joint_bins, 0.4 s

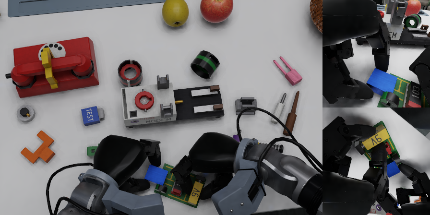R joints -16 -41 51 5 -26 -21 11, 154 -44 22, -47 23 -85, 44 90 1, 15, tips 5 73 125, 4 95 121, -41 42 60. L joints 4 33 -35 -7 43 4 5, 195 39 15, -12 -40 -91, -82 56 -14, 30, tips 5 -65 119, 1 -109 126, -40 -49 61. Camera 54 30 776, 34 -3 -94, -8 -100 0

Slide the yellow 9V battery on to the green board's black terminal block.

128 128 128 129 128 127 128 0 128 128 128 128 128 128 128 128 128 128 128 128 128 128 128 128 39 128 128 128 128 128 128 128 128 128
